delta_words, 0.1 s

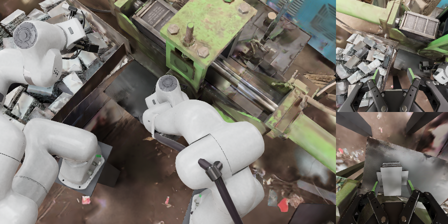R -1 1330 404, -1 100 0, -93 0 37, 88. L -301 990 558, 19 88 44, 94 -3 -35, 88. Camera 1379, 0 96 29, 100 0 0

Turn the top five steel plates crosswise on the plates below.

R right 3 down 1 near 1 tipright 1
